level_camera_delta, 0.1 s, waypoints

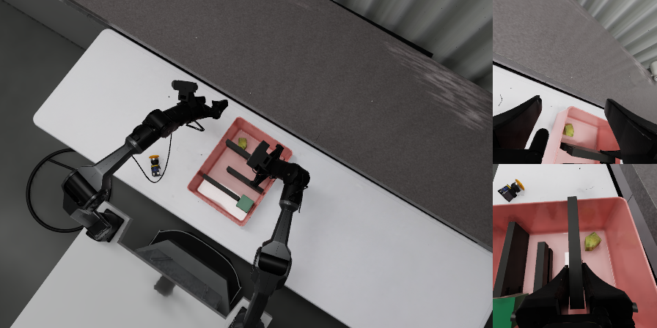R 24 1186 240, -52 76 38, 58 -2 82, 15. L -108 1064 404, 58 61 54, 81 -49 -32, 85. Camera 1303, 0 98 19, 100 0 0

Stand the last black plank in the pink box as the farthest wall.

R499539506501500500485 L500500500500499500501
